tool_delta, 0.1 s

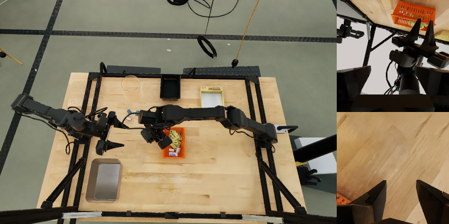R -78 928 287, -37 93 -6, -59 -18 79, 31. L -181 808 242, 96 21 -17, 12 25 96, 80. Camera 1009, 0 92 40, 100 0 0

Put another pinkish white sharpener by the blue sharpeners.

R488463490512491472501 L500500500500500500500
